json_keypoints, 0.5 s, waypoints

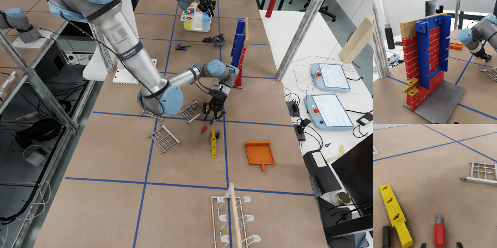R 500 -437 37, -37 -67 -64, -87 48 -1, 40. L 498 282 276, 41 -76 -50, -88 -47 0, 21. Camera 403 -1124 972, -2 58 -82, 100 6 1
{"right": {"points": [543.6, -356.6, 113.9, 525.8, -451.8, 36.9, 473.5, -422.8, 36.4]}, "left": {"points": [449.2, 373.4, 336.1, 480.0, 272.1, 276.0, 516.2, 291.6, 275.9]}}

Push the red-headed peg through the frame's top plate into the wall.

{"right": {"points": [528.4, -384.3, 95.6, 510.8, -479.5, 18.6, 458.2, -450.3, 18.1]}, "left": {"points": [449.2, 373.4, 336.1, 480.2, 272.2, 276.1, 516.0, 291.4, 275.9]}}
